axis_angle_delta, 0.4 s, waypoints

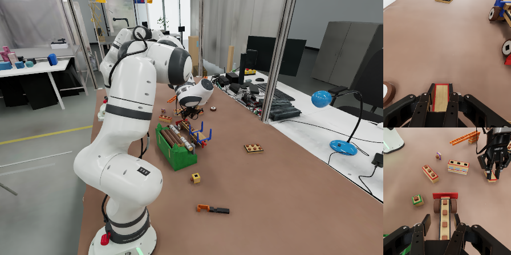R 412 64 125, -8 59 -81, 99 13 -1, 53. L 595 282 29, 13 -65 -75, -98 -20 1, 31. Camera 53 -936 716, 30 79 -53, 93 -36 0

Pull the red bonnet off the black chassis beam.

right position: 0.2 0.3 0.1; rotation: 0.90 -0.33 -0.30 0.4; gripper: 5.2
left position: -0.8 0.3 -2.8; rotation: 0.64 0.77 0.03 1.6; gripper: 0.0
